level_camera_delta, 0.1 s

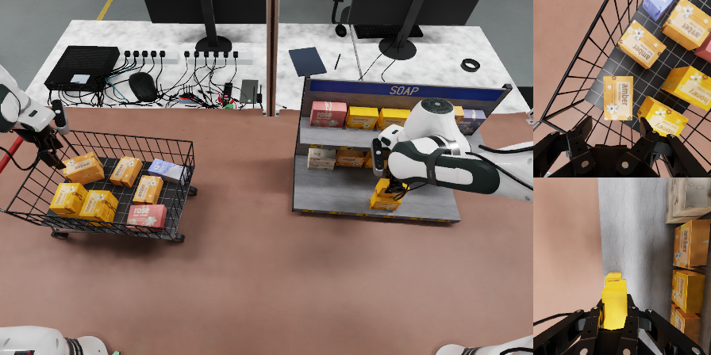R 399 850 510, 1 100 0, 9 0 100, 34. L -635 761 557, 0 100 0, 43 0 -90, 82. Camera 1011, 0 84 54, 100 0 0

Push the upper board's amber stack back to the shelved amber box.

R499498498500500501466 L500500500500500500501
